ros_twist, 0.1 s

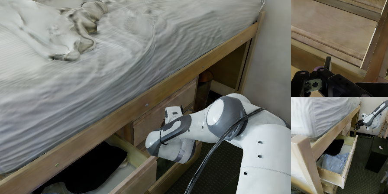R 725 -257 -342, 74 -6 -67, -30 86 -41, 88. Camera -45 240 535, 70 -38 -60, -48 -88 0

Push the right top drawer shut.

finished: true
